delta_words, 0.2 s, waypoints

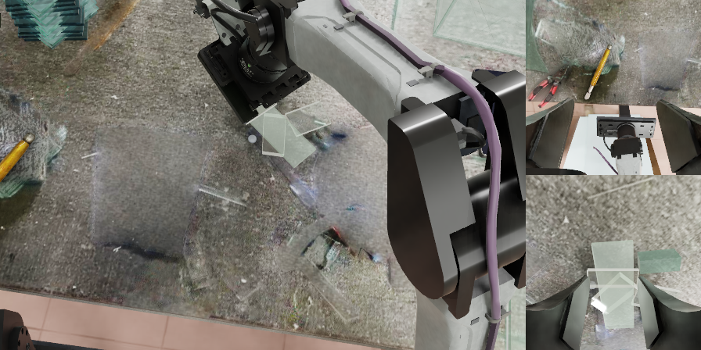R 43 664 368, -20 94 26, 79 0 61, 51. L -240 402 303, 4 90 43, 99 1 -11, 87. Camera 699, 7 93 37, 100 -8 0

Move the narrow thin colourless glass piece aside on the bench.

R left 1 up 39 near 22 ccw 4 close 11
